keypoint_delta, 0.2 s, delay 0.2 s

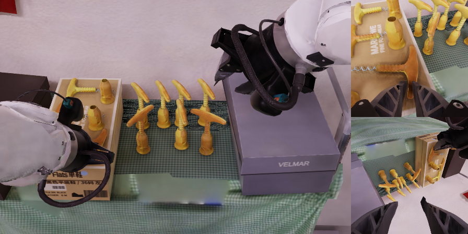R 77 395 479, -40 79 47, -87 -48 7, 39. L -170 605 524, 15 78 61, 96 2 -27, 13. Camera 728, -1 70 72, 100 2 0

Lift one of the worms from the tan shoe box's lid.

R501500500506494517493507484 L501457508490499502516500495
